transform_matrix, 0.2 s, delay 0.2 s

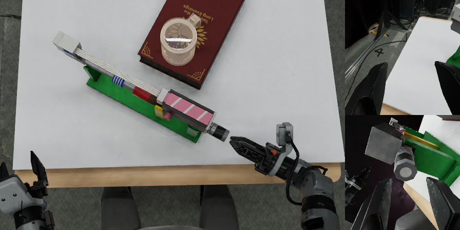R 217 -151 106, 51 86 0, 32 -19 -93, 38. L 185 278 208, 89 32 -33, 34 -94 -1, 52. Camera 125 -11 952, 18 -1 -98, -4 -100 0
right matrix: 0.801 0.321 0.506 0.217 -0.468 -0.193 0.863 -0.151 0.375 -0.927 -0.004 0.106; gripper: 0.038
left matrix: 0.317 0.336 0.887 0.185 0.107 -0.942 0.319 0.278 0.942 -0.007 -0.335 0.208; gripper: 0.052

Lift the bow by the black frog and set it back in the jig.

right matrix: 0.796 0.337 0.503 0.219 -0.467 -0.188 0.864 -0.151 0.385 -0.923 0.008 0.110
left matrix: 0.317 0.337 0.887 0.185 0.106 -0.942 0.320 0.278 0.942 -0.007 -0.334 0.208; gripper: 0.051
